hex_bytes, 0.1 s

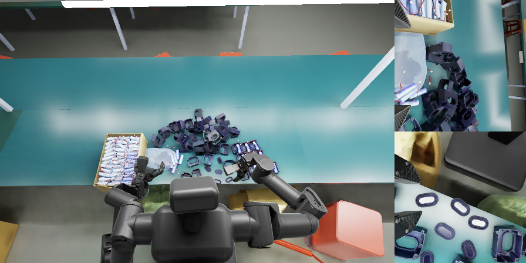R 201 1232 432, -22 98 -4, -39 -5 92, 44. L -256 1087 472, 10 56 82, 99 3 -14, 108. Camera 1317, -1 86 52, 100 1 0

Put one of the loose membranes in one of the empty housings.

80080181B8237EC7C79AE800800800800800800000
